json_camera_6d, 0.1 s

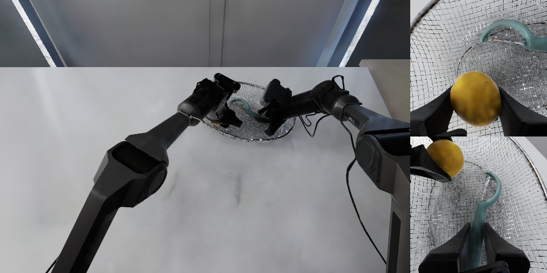R 170 -64 866, -57 14 81, 44 -78 44, 19. L 37 -63 868, 10 14 99, 85 51 -15, 55. Camera 714, 0 -57 -82
{"right": {"position": [0.170, -0.064, 0.866], "rotation": [-0.696, -0.610, -0.380, 0.441, -0.780, 0.444], "gripper": 0.019}, "left": {"position": [0.037, -0.063, 0.868], "rotation": [0.524, -0.849, 0.069, 0.846, 0.510, -0.155], "gripper": 0.055}}

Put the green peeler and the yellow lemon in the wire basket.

{"right": {"position": [0.164, -0.064, 0.864], "rotation": [-0.688, -0.614, -0.386, 0.443, -0.777, 0.447], "gripper": 0.005}, "left": {"position": [0.038, -0.068, 0.870], "rotation": [0.519, -0.854, 0.044, 0.848, 0.508, -0.149], "gripper": 0.044}}
